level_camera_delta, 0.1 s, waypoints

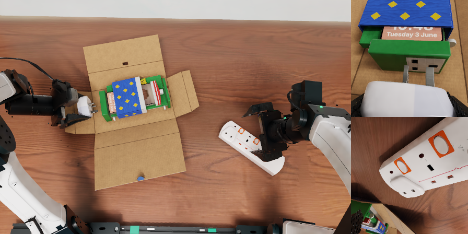R 210 662 229, -44 87 21, 20 32 -93, 102. L -289 690 324, 76 61 23, 25 5 -97, 68. Camera 750, -1 92 39, 100 1 0

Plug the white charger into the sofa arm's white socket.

R479477525522463496501 L504514496495500499459
